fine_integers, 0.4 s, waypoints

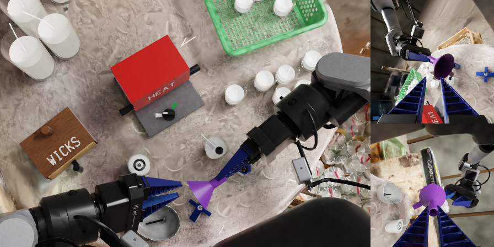R 212 -57 230, -32 94 -10, 15 16 98, 16. L 223 32 262, -17 -90 -41, -48 44 -76, 28. Camera 184 30 1044, 18 -8 -98, -41 -91 0
21152,-5717,22979,1421,-21043,-18404,1624,22266,3172,26195,4697,-22900,14028,2782

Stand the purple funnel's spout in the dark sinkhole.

21107,-5729,22975,1450,-21042,-18405,35,21574,196,24770,4265,-23191,14199,2244
